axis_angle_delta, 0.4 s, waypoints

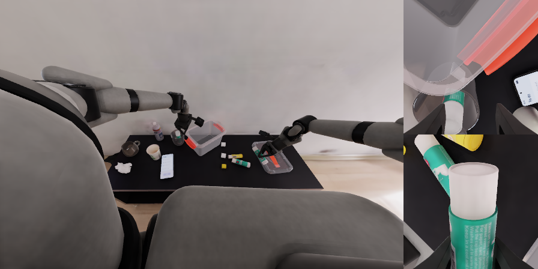R 428 -260 89, -10 53 -84, 43 -74 -52, 29. L 532 176 164, 2 4 -100, -98 19 -1, 37. Base. Camera 61 60 623, 70 2 -72, 4 -100 0

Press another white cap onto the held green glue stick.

right position: -0.5 0.4 0.8; rotation: 0.69 -0.16 0.71 8.1; gripper: 0.0
left position: -2.3 -3.7 1.0; rotation: -0.47 -0.85 0.26 1.4; gripper: 4.1
